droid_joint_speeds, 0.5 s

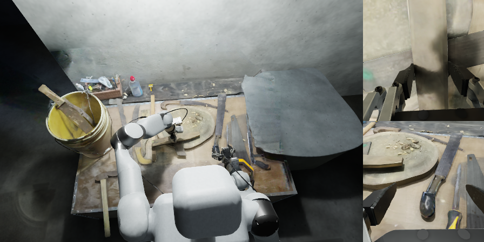R joints -92 72 28 115 14 -25 1, 432 -217 157, 83 10 -55, 14 -99 3, 100. L joints -22 -80 106 -55 -66 24 36, 553 62 65, 1 -13 -99, -99 -12 1, 51. Camera -45 55 1454, 46 -3 -88, -9 -100 -1

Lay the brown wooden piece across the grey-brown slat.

[0.00, 0.00, 0.00, 0.00, 0.00, 0.00, 0.00, 0.00, 0.09, -0.01, -0.09, 0.11, 0.11, 0.01, 0.05, 0.67]
